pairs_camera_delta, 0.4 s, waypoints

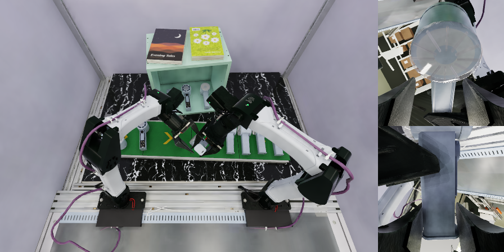R 34 83 644, -51 53 68, 74 67 3, 37. L 28 71 692, 71 67 23, 70 -72 -5, 57. Camera 853, -1 -51 -86

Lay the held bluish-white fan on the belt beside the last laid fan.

R: position x=+1 y=-3 z=+7 rotation rx=+2.8 ry=+0.7 rz=-1.2 grip=-37 | L: position x=-57 y=-32 z=+11 rotation rx=+7.8 ry=-3.4 rz=+3.4 grip=+1
